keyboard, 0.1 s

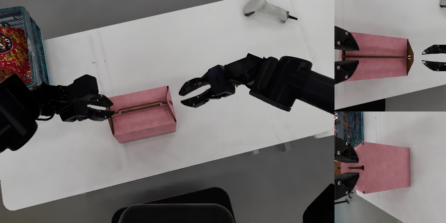R 56 975 296, -75 64 -16, 21 0 -98, 17. L -174 936 248, 54 84 12, 22 0 -97, 17. Camera 1170, 0 97 25, 100 0 0

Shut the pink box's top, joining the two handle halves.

L> a30 f2 s5 i1 q1 l6
